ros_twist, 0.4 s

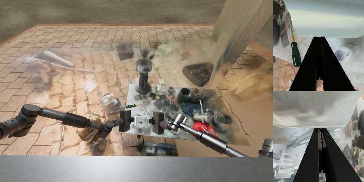R 525 -107 81, 57 34 -75, 80 -4 59, 0. L 533 42 85, 53 -41 -74, -80 6 -60, 0. Base. Camera 85 2 919, 67 1 -74, 1 -100 0

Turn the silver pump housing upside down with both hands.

right_twist: {linear: {x: -0.012, y: -0.003, z: -0.015}, angular: {x: -0.04, y: -0.30, z: -0.02}}
right_gripper: {position: 0.000}
left_twist: {linear: {x: -0.011, y: 0.001, z: -0.015}, angular: {x: -0.01, y: -0.30, z: -0.03}}
left_gripper: {position: 0.000}
cmd_vel: {linear: {x: 0.000, y: 0.000}, angular: {z: 0.000}}
